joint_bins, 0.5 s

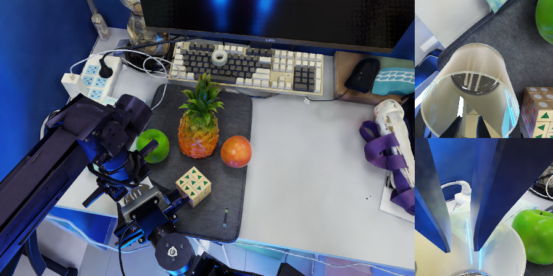R joints 58 126 61 61 21 -1, 355 136 103, 80 59 -11, 60 -80 1, 76. L joints -27 115 112 -84 -2 -72, 358 138 147, 1 1 -100, 73 -69 0, 13. Camera 139 -18 764, 47 0 -88, 1 -100 0

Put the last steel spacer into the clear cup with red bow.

125 85 90 123 125 128 101 131 111 142 108 94 132 89
